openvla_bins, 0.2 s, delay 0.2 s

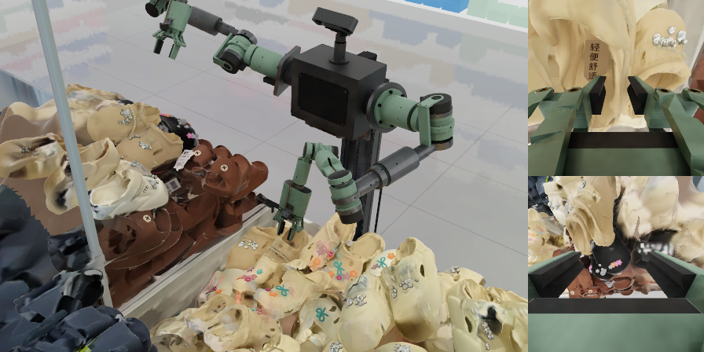R -354 -423 2071, -34 93 12, -72 -34 61, 75. L 75 199 2027, -19 85 50, -82 -42 39, 30. Camera 2248, 0 -83 -56

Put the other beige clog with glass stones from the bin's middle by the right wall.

128 128 128 128 128 128 255 128 128 128 128 128 128 0
